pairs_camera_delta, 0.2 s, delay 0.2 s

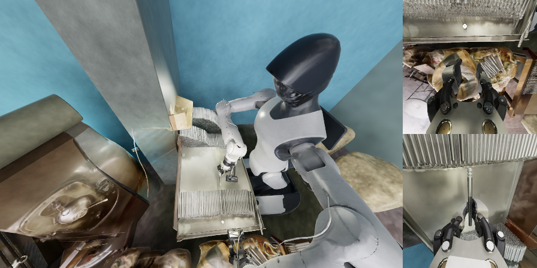R 134 280 864, -29 79 53, -95 -19 -23, 8. L 170 561 599, -3 30 95, 100 -7 5, 30. Camera 1009, -1 -64 -77

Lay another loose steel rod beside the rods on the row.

R: position x=+21 y=+42 z=-34 rotation rx=-0.3 ry=+1.6 rz=-0.6 grip=-8 | L: position x=+0 y=+0 z=+0 rotation rx=+0.0 ry=-0.1 rz=+0.0 grip=+1
